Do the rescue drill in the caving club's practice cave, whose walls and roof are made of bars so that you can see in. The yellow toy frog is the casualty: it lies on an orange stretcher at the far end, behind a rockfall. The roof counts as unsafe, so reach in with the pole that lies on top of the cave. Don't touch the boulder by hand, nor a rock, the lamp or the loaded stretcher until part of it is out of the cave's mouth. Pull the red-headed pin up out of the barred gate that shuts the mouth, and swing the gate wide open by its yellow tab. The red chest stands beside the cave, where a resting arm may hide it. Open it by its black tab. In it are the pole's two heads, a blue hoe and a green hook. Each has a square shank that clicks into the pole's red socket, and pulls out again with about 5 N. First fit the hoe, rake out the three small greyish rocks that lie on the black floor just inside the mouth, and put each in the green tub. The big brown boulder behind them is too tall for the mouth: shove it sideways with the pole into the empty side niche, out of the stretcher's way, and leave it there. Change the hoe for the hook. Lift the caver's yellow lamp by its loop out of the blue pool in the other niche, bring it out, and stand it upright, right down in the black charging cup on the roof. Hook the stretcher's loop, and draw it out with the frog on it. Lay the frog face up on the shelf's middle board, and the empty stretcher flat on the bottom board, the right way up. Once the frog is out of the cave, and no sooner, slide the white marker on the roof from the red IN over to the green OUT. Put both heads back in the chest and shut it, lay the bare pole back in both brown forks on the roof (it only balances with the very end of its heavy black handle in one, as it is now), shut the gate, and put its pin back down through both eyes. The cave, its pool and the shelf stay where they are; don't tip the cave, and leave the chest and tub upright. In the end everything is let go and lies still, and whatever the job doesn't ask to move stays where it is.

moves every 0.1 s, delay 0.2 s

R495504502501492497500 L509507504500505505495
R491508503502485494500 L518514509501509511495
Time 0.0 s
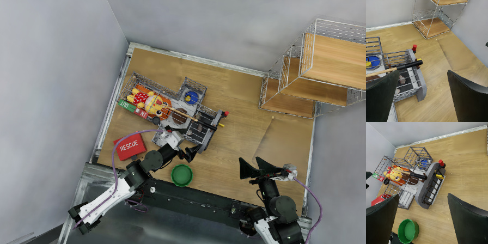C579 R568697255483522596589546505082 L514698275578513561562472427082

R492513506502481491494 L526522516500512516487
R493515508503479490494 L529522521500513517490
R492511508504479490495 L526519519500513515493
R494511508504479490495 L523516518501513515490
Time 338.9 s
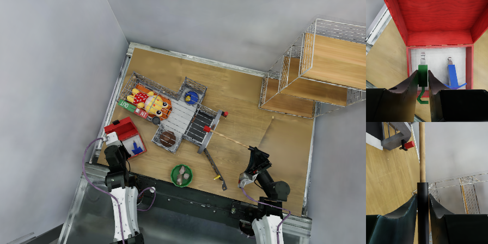C579 R582730266452510587526407525018 L425761270472570565592501539014

R484468516528492487490 L500497500
R483466517529492486490
R482464517529492486490
R486467512525494489490
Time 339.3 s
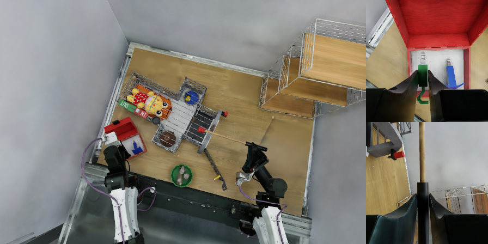C579 R578727270446502584517402513018 L425759270471569567592501539014

R487466512523495490490
R488463513522495491490
R487466516521495491490
R490472514517497493490
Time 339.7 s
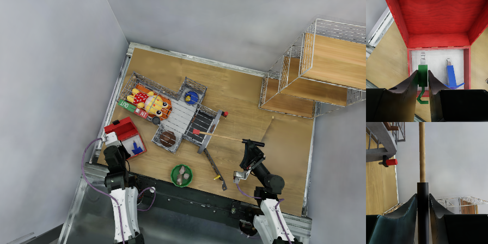C579 R574726273439496579508400501018 L425759270471569567592501539014

R491477512514497494490
R491480510512497495490
R490482511511497496490
R490485511510497496490
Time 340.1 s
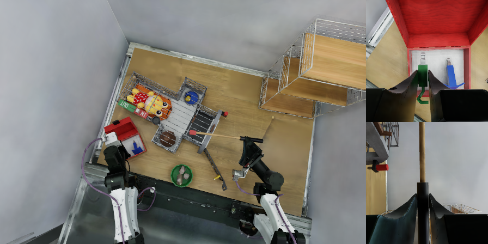C579 R570722276434492575502400491018 L425759270471569567592501539014

R490487511510497496490
R492486510510498496490
R494484509510499497490
R496484508509500497490
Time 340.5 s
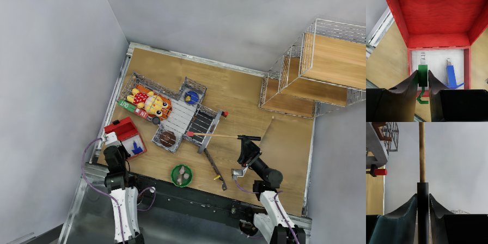C579 R568722277431492572501401489018 L425759270471569567592501539014

R498484507509500498490
R499485507508501498490
R499486507507501499490
R499487507507501499490
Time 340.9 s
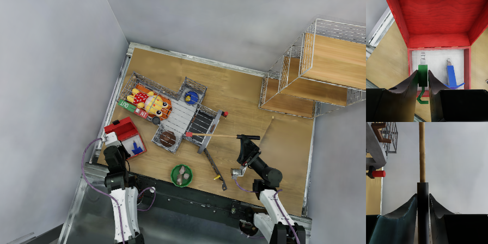C579 R567721278430491570499401487018 L425759270471569567592501539014

R500486508507501499490
R500486507507501499490
R500487508507502499490
R500487508506502499490
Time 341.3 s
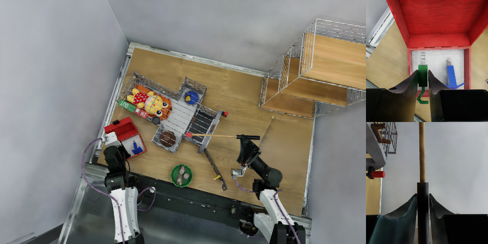C579 R567721278429491570499401486018 L425759270471569567592501539014

R500487508506502499490
R500487508506502499490
R500487508506502499490
R500487508506502499490
R501489507506502499490
R502494505504502499490
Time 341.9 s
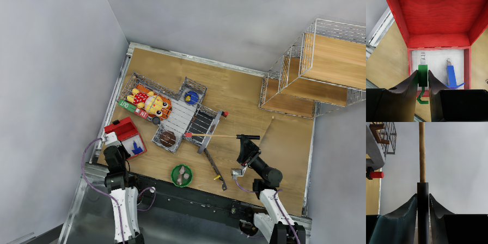C579 R566720278429490569499401485018 L425759270471569567592501539014

R503498503502503500490
R503498502
R503498502
R502498502
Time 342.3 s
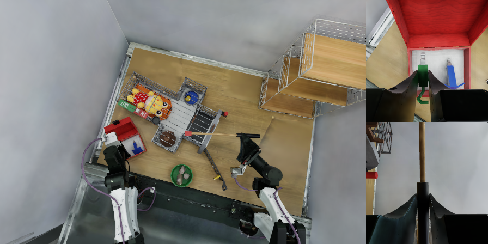C579 R566719279429489569498402482018 L425759270471569567592501539014

R502498501
R502498501
R502499501
R502499501
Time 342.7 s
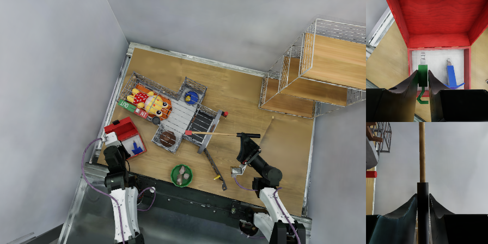C579 R566718279429488570498402482018 L425759270471569567592501539014

R502499501
L501490494496500499490
L503481487493500498490
L508461489491504498490
L514452491489508498490
L525456496486515498490
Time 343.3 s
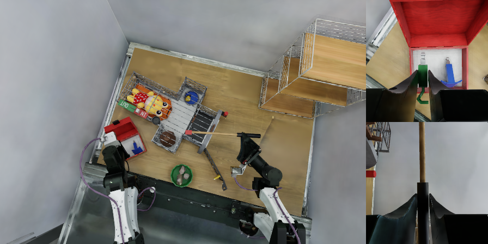C579 R566718279430488570498402481018 L425754269471569566592501539014

L533464500484521498490
L538477500483524499490
L539483500482525499490
L539485500483526499490
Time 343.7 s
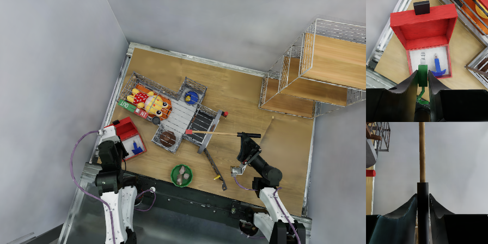C579 R567718280430488571498402481018 L431735272481573566596502526014

L539483500484526499490
L538483501486527499490
L538484501487528499490
L537486501490530499490
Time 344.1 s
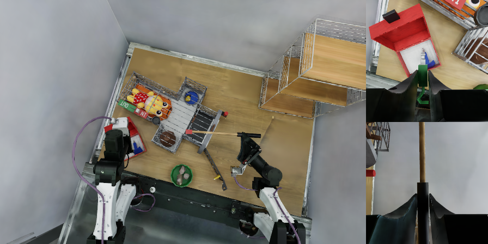C579 R567718280430488571498402481018 L440728275493580560600504505014

L536488501492531498490
L535489501495531498490
L534491501497532498490
L533494502499532498490
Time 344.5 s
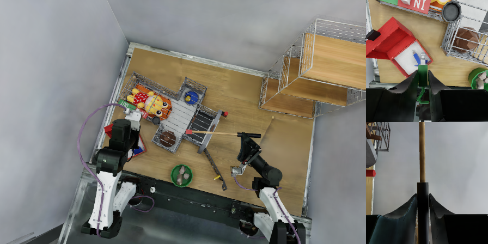C579 R567718280430488571498402481018 L451721279508585553598504479014

L532496501501533497490
L530497501503533496490
L530498501505533496490
L530499502507533495490
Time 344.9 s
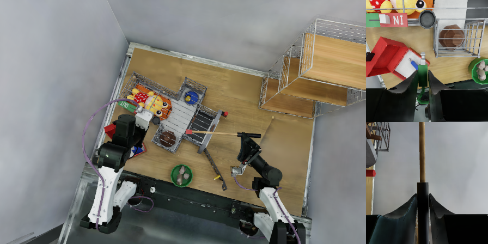C579 R567718280430488571498402481018 L458718281522584549589503454014

L530499503508533495490
L529501502508533494490
L529503501507533495490
L529505499506533495490
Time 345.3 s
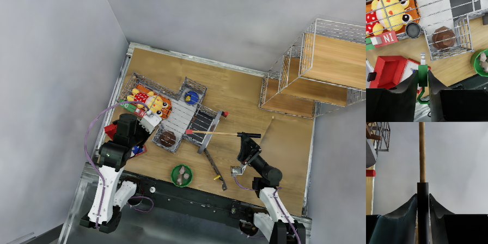C579 R567718280430488571498402481018 L465716282538581545572505431014

L529507499505533495490
L529507498505533495490
L529507497505534494490
L529505496506534494490
